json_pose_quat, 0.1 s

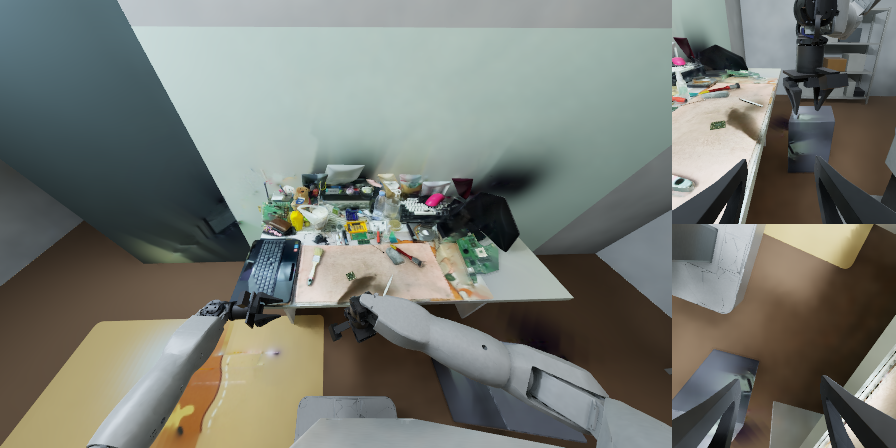R 353 -21 58, -1 -1 -100, 92 39 -1, 58. L 396 257 128, 6 -100 0, -100 -6 1, 50. Base. Camera 157 59 801, 69 0 -72, 0 -100 0
{"right": {"position": [0.353, -0.021, 0.058], "rotation": [0.003, -0.551, -0.835, 0.005], "gripper": 0.058}, "left": {"position": [0.396, 0.257, 0.128], "rotation": [0.487, 0.515, -0.483, 0.514], "gripper": 0.050}, "base": [0.000, 0.000, 0.000]}

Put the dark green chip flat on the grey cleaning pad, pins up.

{"left": {"position": [0.395, 0.257, 0.128], "rotation": [0.488, 0.515, -0.482, 0.514], "gripper": 0.049}, "base": [0.010, 0.000, 0.000]}
